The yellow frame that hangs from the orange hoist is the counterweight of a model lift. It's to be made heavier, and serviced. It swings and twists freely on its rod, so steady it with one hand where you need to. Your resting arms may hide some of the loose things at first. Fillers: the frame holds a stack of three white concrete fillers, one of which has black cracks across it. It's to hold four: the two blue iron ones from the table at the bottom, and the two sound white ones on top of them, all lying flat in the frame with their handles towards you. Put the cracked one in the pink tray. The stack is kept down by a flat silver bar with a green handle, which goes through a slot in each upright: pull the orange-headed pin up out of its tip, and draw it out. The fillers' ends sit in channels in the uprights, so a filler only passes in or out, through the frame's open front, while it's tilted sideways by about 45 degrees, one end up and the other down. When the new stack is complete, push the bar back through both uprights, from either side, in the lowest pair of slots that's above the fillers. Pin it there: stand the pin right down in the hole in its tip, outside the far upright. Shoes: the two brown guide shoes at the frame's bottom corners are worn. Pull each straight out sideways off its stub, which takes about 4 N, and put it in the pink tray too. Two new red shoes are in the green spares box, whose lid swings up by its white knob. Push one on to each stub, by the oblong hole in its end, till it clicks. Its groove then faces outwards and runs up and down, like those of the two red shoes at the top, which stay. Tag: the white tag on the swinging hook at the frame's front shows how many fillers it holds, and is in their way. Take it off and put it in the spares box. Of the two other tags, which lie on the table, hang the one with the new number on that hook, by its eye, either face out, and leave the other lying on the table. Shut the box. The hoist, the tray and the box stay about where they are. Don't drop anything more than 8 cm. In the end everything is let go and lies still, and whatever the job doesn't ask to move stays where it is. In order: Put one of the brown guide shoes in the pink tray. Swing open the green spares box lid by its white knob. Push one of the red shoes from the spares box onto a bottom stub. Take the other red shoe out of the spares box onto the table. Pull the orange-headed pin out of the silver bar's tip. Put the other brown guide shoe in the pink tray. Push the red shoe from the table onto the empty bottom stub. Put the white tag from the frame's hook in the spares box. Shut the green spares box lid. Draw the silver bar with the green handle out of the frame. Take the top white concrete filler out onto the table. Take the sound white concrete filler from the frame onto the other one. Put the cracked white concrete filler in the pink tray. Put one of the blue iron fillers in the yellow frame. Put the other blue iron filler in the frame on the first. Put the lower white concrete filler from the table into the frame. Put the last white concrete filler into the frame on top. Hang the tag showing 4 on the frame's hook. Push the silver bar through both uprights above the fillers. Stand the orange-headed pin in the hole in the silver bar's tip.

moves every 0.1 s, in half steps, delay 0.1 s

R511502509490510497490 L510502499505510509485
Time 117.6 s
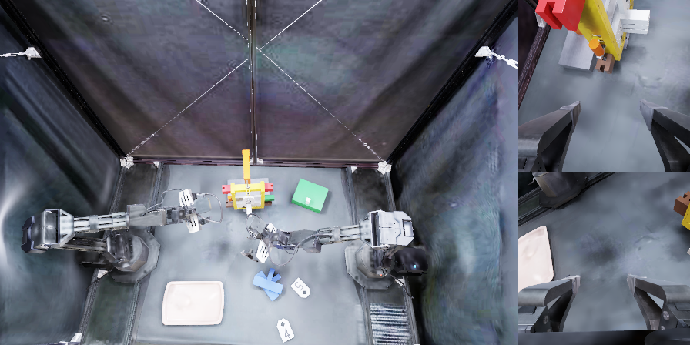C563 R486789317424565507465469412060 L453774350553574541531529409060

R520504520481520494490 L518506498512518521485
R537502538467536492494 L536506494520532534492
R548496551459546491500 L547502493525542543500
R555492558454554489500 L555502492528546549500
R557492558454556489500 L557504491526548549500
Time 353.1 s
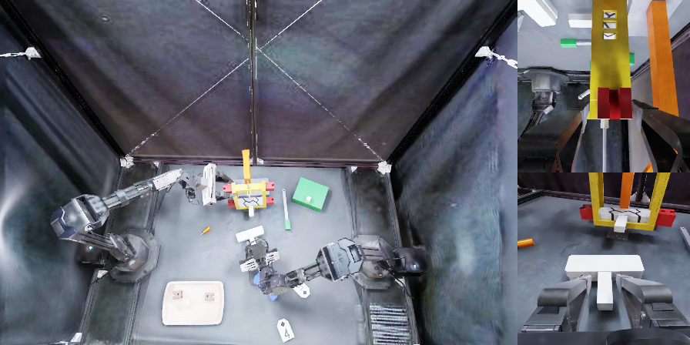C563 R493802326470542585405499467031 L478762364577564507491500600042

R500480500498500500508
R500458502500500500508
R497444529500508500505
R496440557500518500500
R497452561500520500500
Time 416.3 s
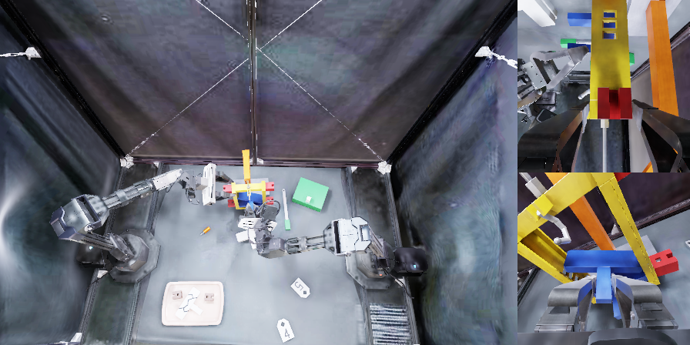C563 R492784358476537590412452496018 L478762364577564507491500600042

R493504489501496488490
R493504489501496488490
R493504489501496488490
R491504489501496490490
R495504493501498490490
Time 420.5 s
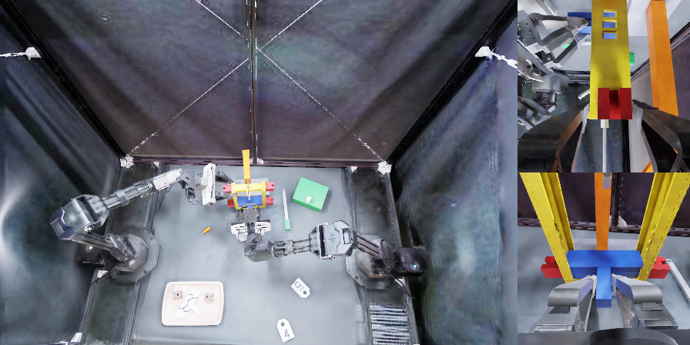C563 R491793357494542591400502492018 L478762364577564507491500600042

R504500502
R504500502
R504500502
R504500502
R504502502
hold
hold
hold
R504500502
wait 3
R502498500500502502517
R502498500500502502517
R500498502500500500513
R498494502
R496494500
R498492502
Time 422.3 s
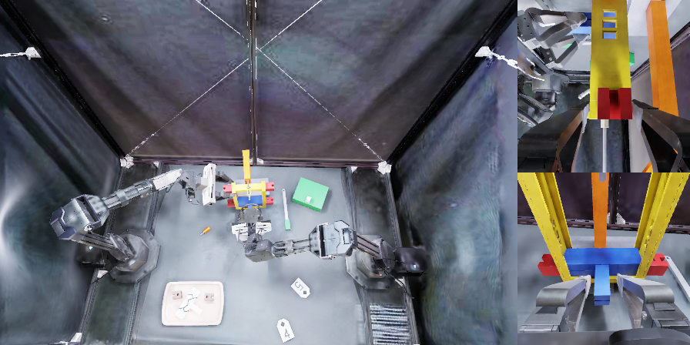C563 R492794357494543590400501493033 L478762364577564507491500600042

R496492502
R496484484
R498476468
R498470446
R496464430502494502500
R497476420500484502500
R498488414500478502500
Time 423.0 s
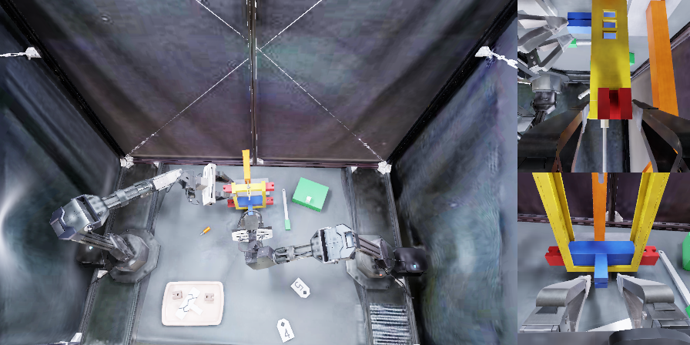C563 R492793348494543590400502492033 L478762364577564507491500600042

R498494426500478504500
R496496432500478504500
R495494442500480504500
R496494450498482504500
R495492456500484504500
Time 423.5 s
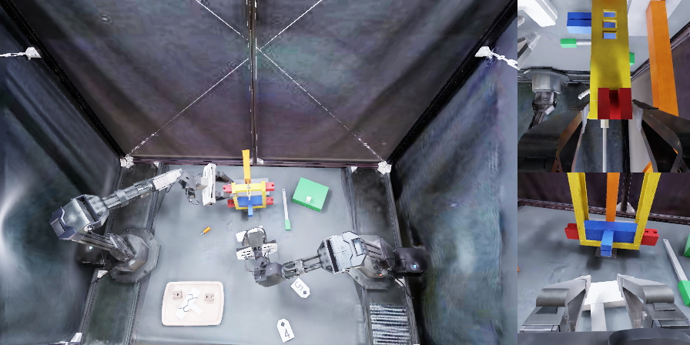C563 R494794332480545587403501477033 L478762364577564507491500600042

R494490466500486504500
R495490472500488502500
R495490476500490502500
R493492477500490504500
R493490477500490504500
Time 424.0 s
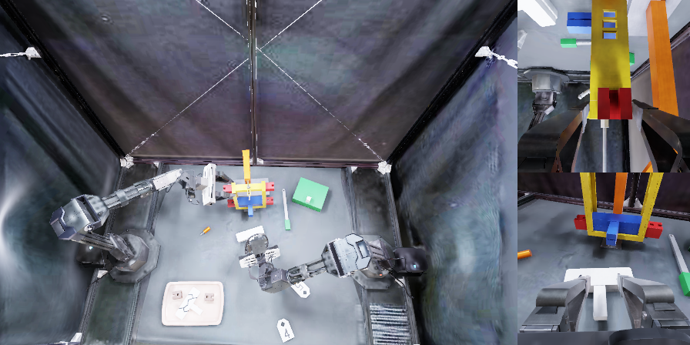C563 R494795327474546585404501471033 L478762364577564507491500600042

R493490477502492504500
R495490476502492504500
R494490485502494502500
R493488491
R493488495
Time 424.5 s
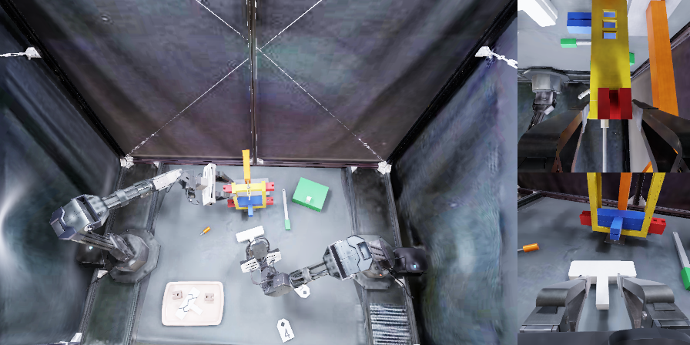C563 R494796324471546584405500468033 L478762364577564507491500600042

R493488495
R493488495
R493488495
R493488495
R493488495
R496492496
R496492498
R496492498
R496492498
R496494498
R496494498
R496494498
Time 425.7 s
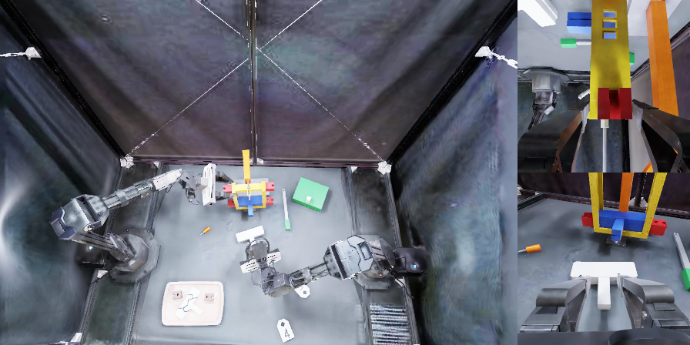C563 R494795324470545584406500467033 L478762364577564507491500600042

R498496498
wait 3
R500506504
R503516508500502498500
R502534518
R501546526
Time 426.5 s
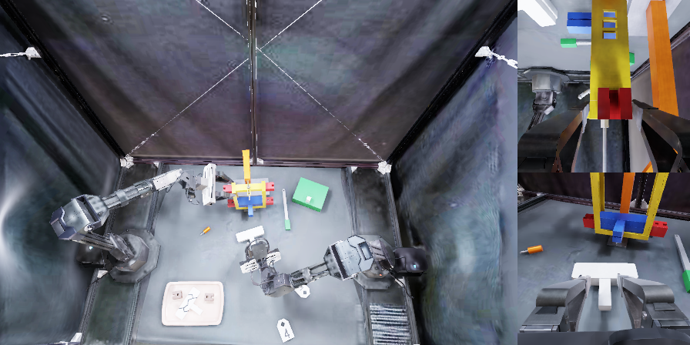C563 R493794324469545584406499466033 L478762364577564507491500600042

R503546524
R506548521501502494500
R508548517501502494500
R508542513499502494500
R509540511
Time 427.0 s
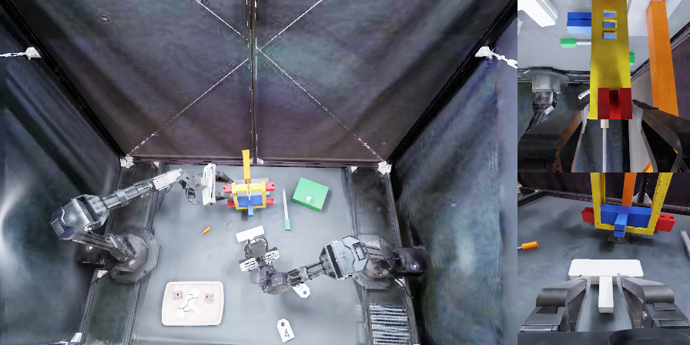C563 R492800326469545584406499466033 L478762364577564507491500600042

R509540509
R507536509
R504518504500502498500
R500504496500500502500
hold
